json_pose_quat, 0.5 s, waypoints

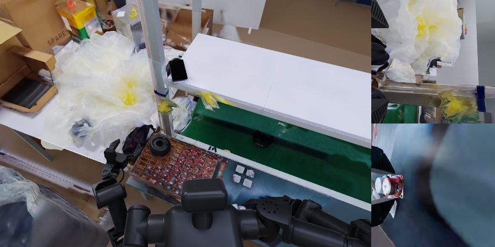R 142 -269 33, 16 65 -74, -97 24 0, 43. L 485 337 250, 93 -26 -26, -28 -96 -3, 108. Camera -156 47 1299, 57 -1 -82, -5 -100 -2
{"right": {"position": [0.142, -0.269, 0.033], "rotation": [0.284, -0.576, 0.734, 0.220], "gripper": 0.043}, "left": {"position": [0.485, 0.337, 0.250], "rotation": [0.074, 0.784, -0.119, 0.604], "gripper": 0.108}}

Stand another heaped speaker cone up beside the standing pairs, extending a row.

{"right": {"position": [0.143, -0.259, 0.024], "rotation": [0.284, -0.576, 0.734, 0.221], "gripper": 0.020}}
